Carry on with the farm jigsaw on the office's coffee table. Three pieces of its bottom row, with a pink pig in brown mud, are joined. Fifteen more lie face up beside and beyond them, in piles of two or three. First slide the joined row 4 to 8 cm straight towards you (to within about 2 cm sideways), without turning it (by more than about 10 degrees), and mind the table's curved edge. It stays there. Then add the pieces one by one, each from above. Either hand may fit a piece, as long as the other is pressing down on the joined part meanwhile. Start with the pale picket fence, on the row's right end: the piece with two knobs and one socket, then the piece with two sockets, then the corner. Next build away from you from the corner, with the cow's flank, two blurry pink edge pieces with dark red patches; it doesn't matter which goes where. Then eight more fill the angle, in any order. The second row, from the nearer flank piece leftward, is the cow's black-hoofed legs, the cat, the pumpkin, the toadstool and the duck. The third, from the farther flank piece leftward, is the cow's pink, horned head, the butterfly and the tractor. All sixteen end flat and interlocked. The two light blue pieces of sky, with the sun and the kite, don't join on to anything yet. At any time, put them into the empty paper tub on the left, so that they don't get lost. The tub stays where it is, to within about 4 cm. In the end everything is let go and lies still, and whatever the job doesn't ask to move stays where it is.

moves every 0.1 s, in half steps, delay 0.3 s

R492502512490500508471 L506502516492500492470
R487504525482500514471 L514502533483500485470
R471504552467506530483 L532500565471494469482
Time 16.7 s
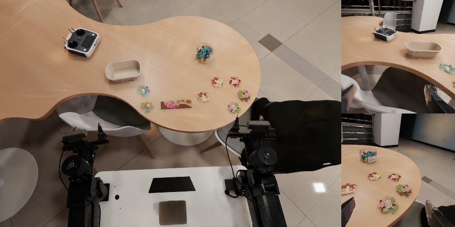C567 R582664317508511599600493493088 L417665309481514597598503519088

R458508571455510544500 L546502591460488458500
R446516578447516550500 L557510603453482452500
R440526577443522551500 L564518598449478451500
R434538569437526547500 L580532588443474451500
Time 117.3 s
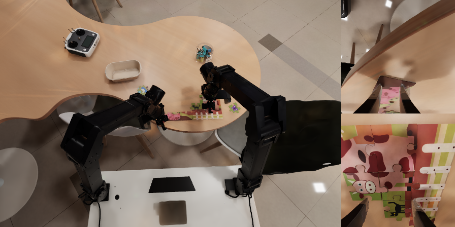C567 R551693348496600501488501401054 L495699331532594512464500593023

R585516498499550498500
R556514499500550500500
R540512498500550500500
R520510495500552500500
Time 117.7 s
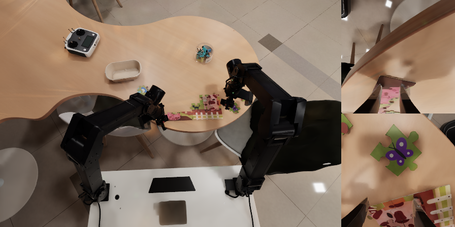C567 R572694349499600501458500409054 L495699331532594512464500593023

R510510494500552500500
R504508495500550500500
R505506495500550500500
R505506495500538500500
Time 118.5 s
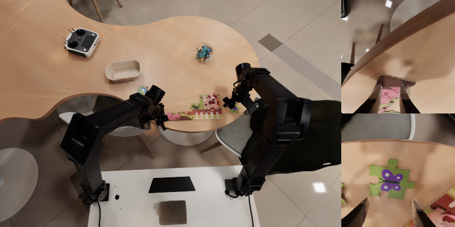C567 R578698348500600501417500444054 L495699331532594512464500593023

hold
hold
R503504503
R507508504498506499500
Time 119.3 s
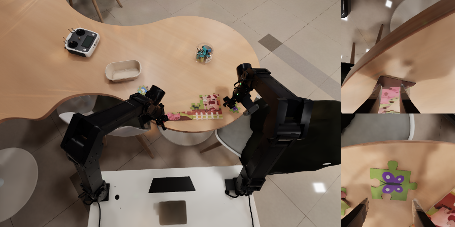C567 R579698349500600501415500448054 L495699331532594512464500593023

R502512494
R502510492
R504508495
R502504499
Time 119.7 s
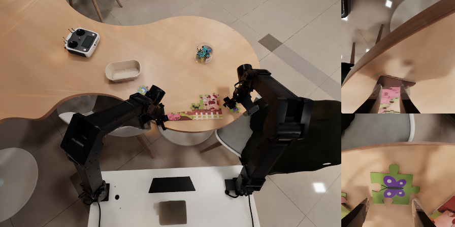C567 R580700348500600501414500449054 L495699331532594512464500593023

hold
hold
hold
R500502500500500500484
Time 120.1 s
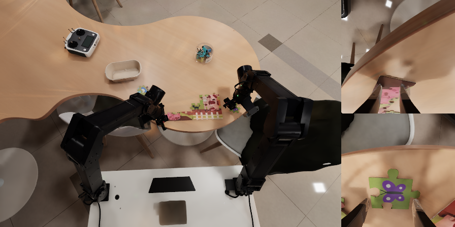C567 R580700348500600501414500450054 L495699331532594512464500593023

R501502498500500500484
R500502500500500500491
R500502500500500500494
R500502500500500500494
R500502500500500500494
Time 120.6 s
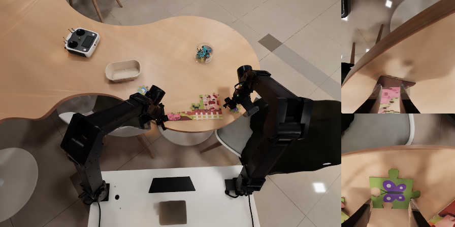C567 R580700348500600501414500450045 L495699331532594512464500593023

R500490500500500500504
R500478500
R482472512500494500500
R462468527500488500500
R413468553500474500500
R376474566496462501500
R349480561496456501500
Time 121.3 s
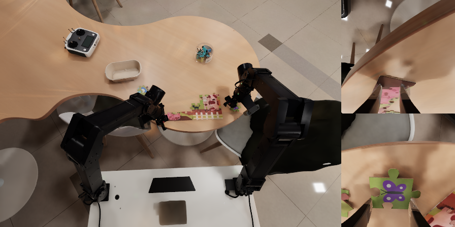C567 R578696351500600502415501447045 L495699331532594512464500593023

R345488545496456501500
R367498516496456499500
R391504497496456499500
R422508481496456499500
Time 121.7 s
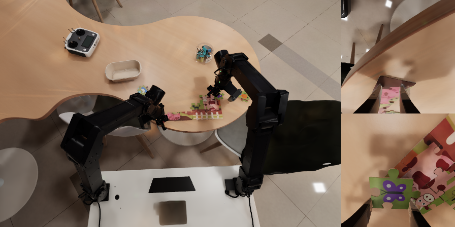C567 R551692364499600502432501427045 L495699331532594512464500593023

R441512474499454498500
R461512477499454498500
R471510484502452499500
R486508490502452501500
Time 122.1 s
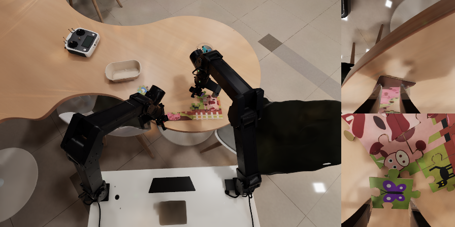C567 R533695362499600500454500411045 L495699331532594512464500593023

R494502492502452501500
R495496495504454501500
R493496494504456501500
R493496494502466501500
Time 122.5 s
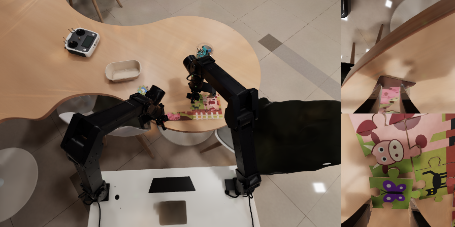C567 R530698359499600499485499401045 L495699331532594512464500593023

R495496495502476501500
R497494497502486501500
R496490501502494501500
R496490501
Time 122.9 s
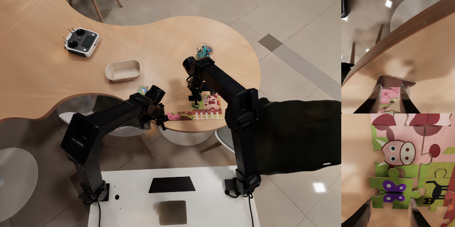C567 R530699357499600499502499400045 L495699331532594512464500593023

R498490501
R498490499
R498492499
R498494499
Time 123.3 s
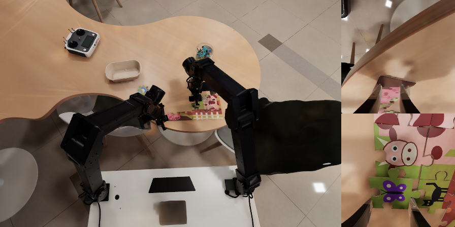C567 R529699357499600499505499400045 L495699331532594512464500593023

hold
hold
hold
hold
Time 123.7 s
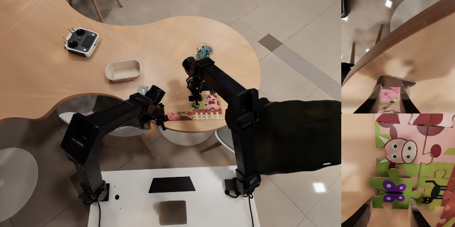C567 R529698357499600500505500400045 L495699331532594512464500593023

R499502498
R500504494
R498506491
R498508493
R497506497
R498504499
hold
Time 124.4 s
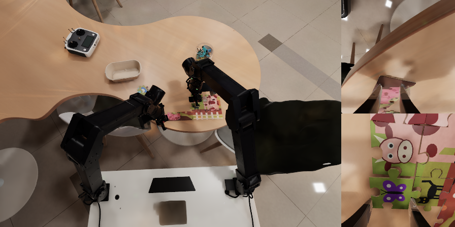C567 R529699356499600499506500400045 L495699331532594512464500593023

hold
hold
hold
hold
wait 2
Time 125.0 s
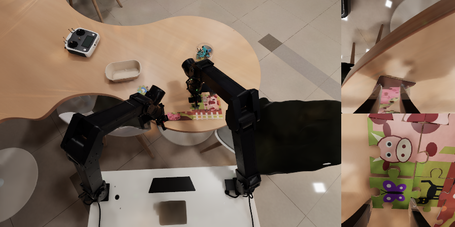C567 R529699355499600500506500400045 L495699331532594512464500593023

R500502500
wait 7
R500500500500500500514
R500500500500500500509
R500500500500500500505
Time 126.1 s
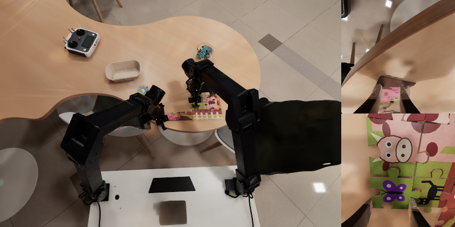C567 R529699356499600500505500400045 L495699331532594512464500593023

hold
hold
hold
R500492500
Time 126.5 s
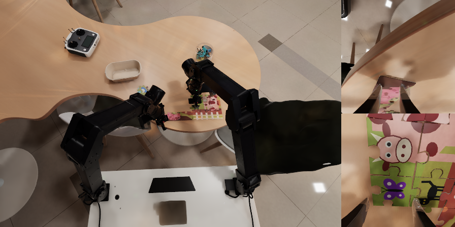C567 R529699356499600500505500400054 L495699331532594512464500593023

R500482500
R523476508500502500500
R543474516500506500500
R594472530500512500500
R633472538500516500500
R652476535501516498500
R652482527500514500500
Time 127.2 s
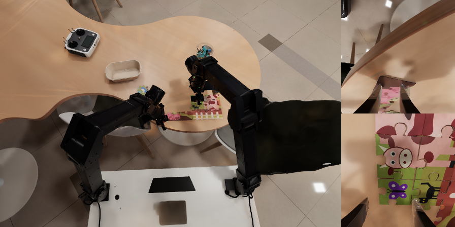C567 R536695358499600500501500400054 L495699331532594512464500593023

R648492513498514499500
R647498507500514500500
R631502498500514500500
R616506494500514500500
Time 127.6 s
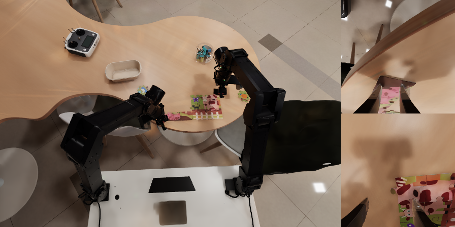C567 R566692365500600501487501401054 L495699331532594512464500593023

R590512489501514502500
R572516486501514502500
R546516490501514502500
R529512493501516502500
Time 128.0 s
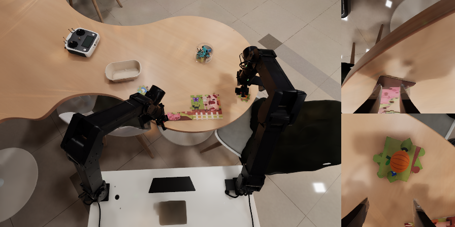C567 R592694363501600500474500404054 L495699331532594512464500593023

R512508495501518502500
R505506495501520502500
R503504497501520502500
R503504497501518502500
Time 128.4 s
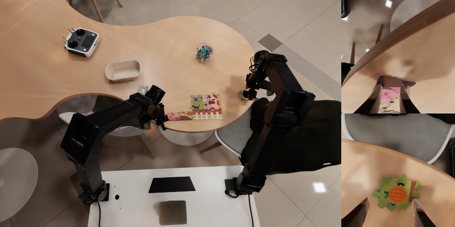C567 R598696362501600500465500406054 L495699331532594512464500593023

R501504496501514502500
R501504496501510502500
hold
hold
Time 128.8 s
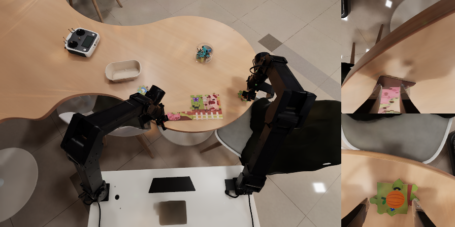C567 R598697361501600500456500410054 L495699331532594512464500593023

hold
hold
hold
hold
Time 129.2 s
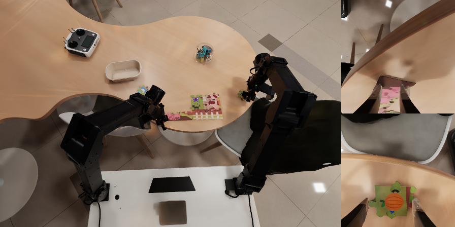C567 R598697360500600500454501411054 L495699331532594512464500593023

hold
hold
R502506499
R505510495500498500500
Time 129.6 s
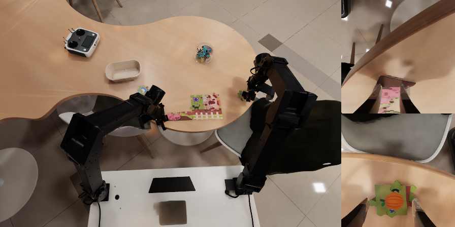C567 R598697360500600501454500411054 L495699331532594512464500593023

R505508497
R503506497
R503508497
R503508497
R502506499
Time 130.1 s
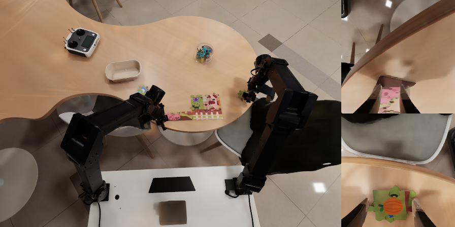C567 R599699360500600501453500412054 L495699331532594512464500593023

hold
hold
hold
hold
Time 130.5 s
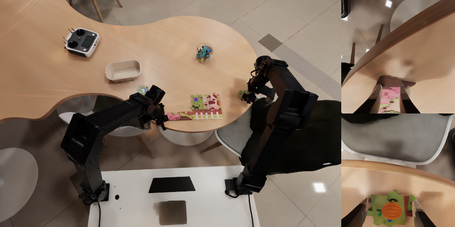C567 R599700359500600501453500412054 L495699331532594512464500593023

R500500500500498500483
R500500500500500500483
R500500500500500500490
R500502500500502500494
R500502500500502500494
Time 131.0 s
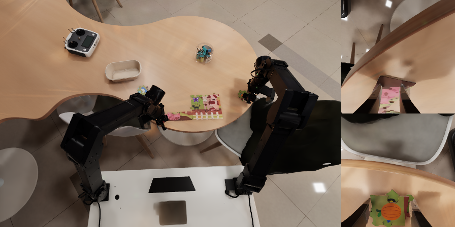C567 R599700359500600501454500411043 L495699331532594512464500593023

R500500500500500500494
R500490500500500500504
R500478500500498500500
R480472505500496500500
R459472507500494500500
R410474511498490499500
R374474513498486499500
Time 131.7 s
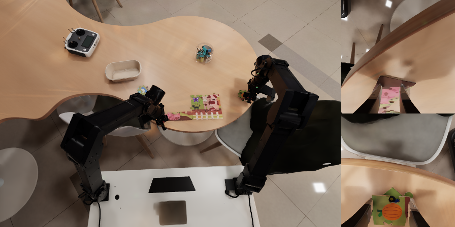C567 R599697360500600501454501411043 L495699331532594512464500593023

R357476507500484500500
R361480500500486500500
R366486491498488499500
R366492482498488499500
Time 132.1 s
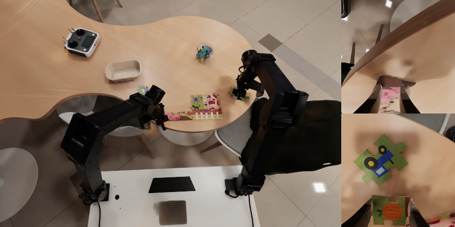C567 R574693362499600501465501406043 L495699331532594512464500593023

R367502472498488499500
R369508464498488499500
R386512463499488498500
R400514463499488498500
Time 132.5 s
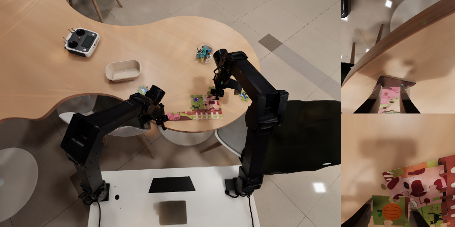C567 R550691359498600501474501403043 L495699331532594512464500593023

R425520465499488498500
R440524467499488498500
R461522475499488496500
R476520481501486496500
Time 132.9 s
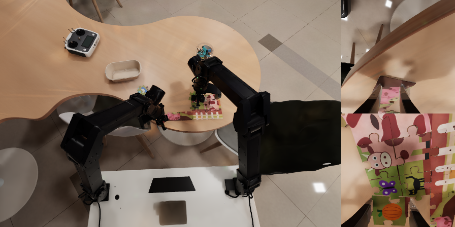C567 R530692352498600501484501401043 L495699331532594512464500593023

R491518487501486496500
R496512491501484498500
R497506495501482498500
R497504495501482498500
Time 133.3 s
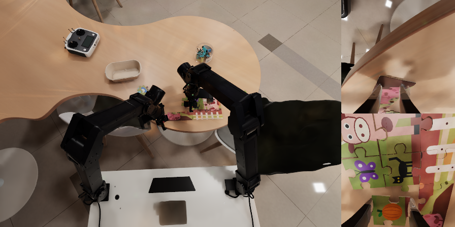C567 R524696347499600500492500400043 L495699331532594512464500593023

R498504493501486498500
R500506494501490498500
hold
hold
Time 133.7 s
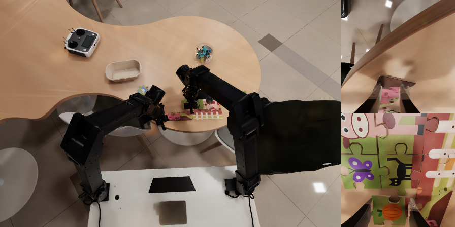C567 R524698346499600500502500400043 L495699331532594512464500593023

hold
hold
hold
hold
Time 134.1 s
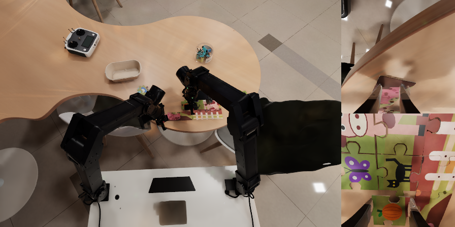C567 R524698346499600500504500400043 L495699331532594512464500593023

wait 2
R502502494
R500506492500498500500
R500506492500496500500
R499506496
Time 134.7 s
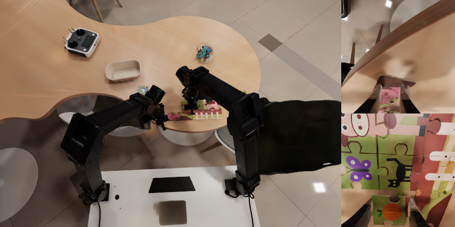C567 R524698345500600500504500400043 L495699331532594512464500593023

R501504498
R499502498
hold
hold
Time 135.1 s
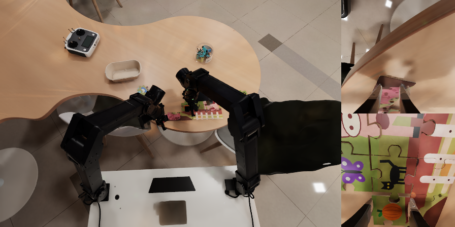C567 R524699344500600500506500400043 L495699331532594512464500593023

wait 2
R501504502
R501504502
R502504501
R502504501
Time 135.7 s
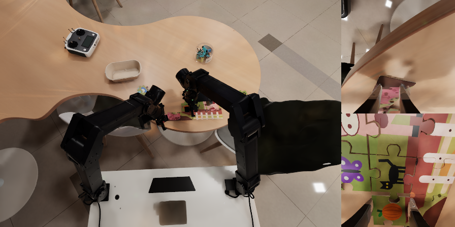C567 R524699344500600500506500400043 L495699331532594512464500593023

hold
hold
hold
hold
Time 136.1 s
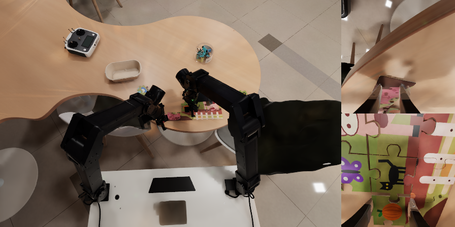C567 R524699344500600500506500400043 L495699331532594512464500593023

hold
hold
hold
R500500500500500500514
R500500500500500500509
R500500500500500500505
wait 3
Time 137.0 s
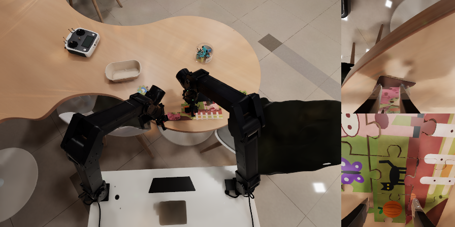C567 R524699344500600500506501400053 L495699331532594512464500593023

R500490500500500500505
R500482500500500500505
R516478511500490500500
R532476521500482500500
R570472546500464500500
R597470564501450498500
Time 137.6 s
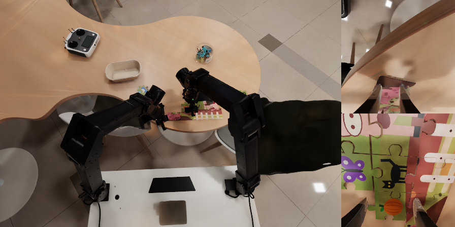C567 R524698344500600500508500400057 L495699331532594512464500593023

R617478565499440498500
R622488556499436498500
R624492546499434498500
R625496544498434499500
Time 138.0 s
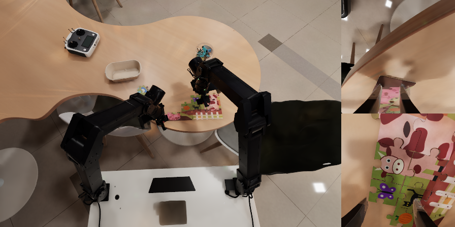C567 R542692356499600502532502405057 L495699331532594512464500593023

R627502535498432499500
R630506525498432499500
R615508512498434499500
R596508505499434502500
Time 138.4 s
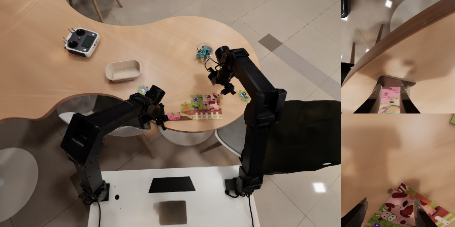C567 R567692365500600502565501424057 L495699331532594512464500593023

R571512497499434502500
R556514492499434502500
R536516491499434502500
R522514494501436502500
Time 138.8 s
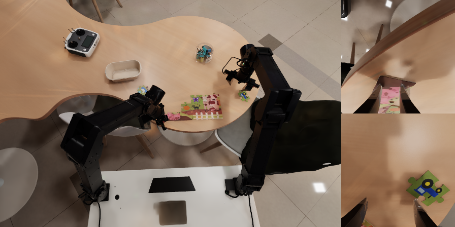C567 R589693367501600500589500454057 L495699331532594512464500593023

R509510496501436502500
R502504499501436502500
R499500498504440501500
R499502496503442503500
